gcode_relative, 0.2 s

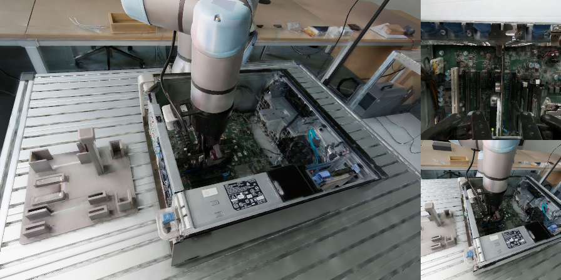R 454 -111 92, 0 7 -100, -100 2 0, 36. Camera 724 -274 501, -57 35 -74, 35 92 17

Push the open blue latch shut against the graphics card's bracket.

G91 G1 X0.0 Y0.0 Z8.8 A-0.1 B-0.1 C0.0 S35.7
